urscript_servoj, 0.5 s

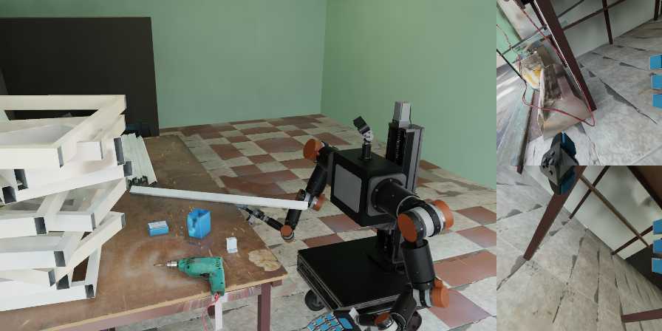R joints 113 -86 21 36 -66 -104 -12, 562 -486 -349, 69 16 -70, -18 98 5, 141, tips -102 -34 149, -163 -200 127, -135 -219 125, -105 -236 123. L joints -78 -74 -125 86 -70 -107 -3, 450 454 -461, 87 31 -39, 29 -95 -9, 144, tips -104 35 147, -157 205 127, -127 221 126, -95 235 127. Torso joints 175. Base. Head -22 36. Camera 1239 1698 856, -30 -89 -34, -95 32 0
servoj([1.9799, -1.5089, 0.3686, 0.6285, -1.1485, -1.8204, -0.2089]) # right
rq_move(2) # right
set_thumb([-0.102, -0.034, 0.149]) # right
set_index([-0.163, -0.200, 0.127]) # right
set_middle([-0.135, -0.219, 0.125]) # right
set_ring([-0.105, -0.236, 0.123]) # right
servoj([-1.3670, -1.2970, -2.1883, 1.4950, -1.2183, -1.8753, -0.0458]) # left
rq_move(1) # left
set_thumb([-0.104, 0.035, 0.147]) # left
set_index([-0.157, 0.205, 0.127]) # left
set_middle([-0.127, 0.221, 0.126]) # left
set_ring([-0.095, 0.235, 0.127]) # left
set_torso([0.175])
set_base([0.000, 0.000, 0.0000])
set_head([-0.3789, 0.6258])

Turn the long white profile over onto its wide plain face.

servoj([1.9456, -1.4812, 0.3290, 0.7444, -1.2392, -1.9055, -0.2935]) # right
rq_move(81) # right
set_thumb([-0.101, -0.048, 0.145]) # right
set_index([-0.132, -0.158, 0.144]) # right
set_middle([-0.106, -0.178, 0.141]) # right
set_ring([-0.076, -0.192, 0.139]) # right
servoj([-1.3696, -1.2948, -2.2127, 1.5789, -1.2440, -1.9308, -0.1288]) # left
set_head([-0.3823, 0.6274])
